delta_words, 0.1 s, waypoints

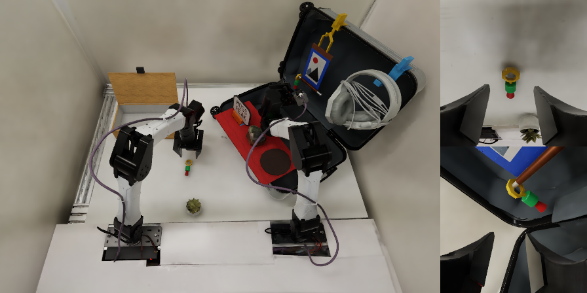R 286 743 754, 65 -4 76, 50 78 -38, 43. L -118 892 500, 0 100 8, 100 1 -6, 60. Camera 950, 1 86 52, 100 -2 0

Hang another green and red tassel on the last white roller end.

R right 0 tipaway 0 open 1 L left 4 up 4 near 11 tipnear 4 cw 2 open 1
